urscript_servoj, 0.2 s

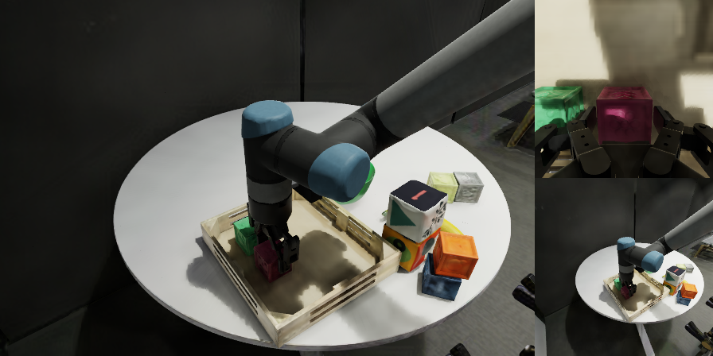R joints -168 -51 97 -136 -90 104, 600 261 46, 0 1 -100, -100 4 0, 65. Camera 208 521 555, 69 -45 -57, -57 -82 -5
servoj([-2.9392, -0.8956, 1.6913, -2.3665, -1.5664, 1.8150])
rq_move(61)

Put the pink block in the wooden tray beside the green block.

servoj([-2.9368, -0.9137, 1.6809, -2.3311, -1.5731, 1.8175])
rq_move(57)
